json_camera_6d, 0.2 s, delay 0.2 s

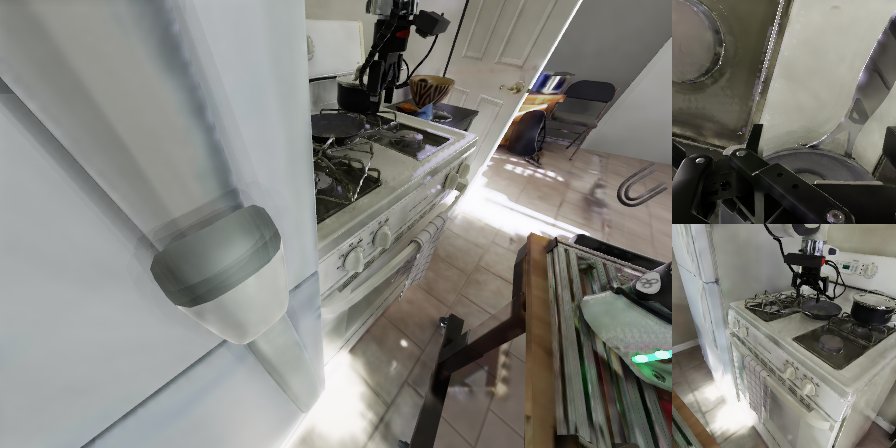R 117 -300 544, 0 71 70, -51 60 -62, 88. Camera 276, 2 -72 -70
{"arm": {"position": [0.117, -0.300, 0.544], "rotation": [0.863, 0.352, -0.364, -0.506, 0.605, -0.615], "gripper": 0.088}}

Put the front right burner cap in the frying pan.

{"arm": {"position": [0.189, -0.354, 0.625], "rotation": [0.636, 0.549, -0.543, -0.772, 0.429, -0.470], "gripper": 0.088}}
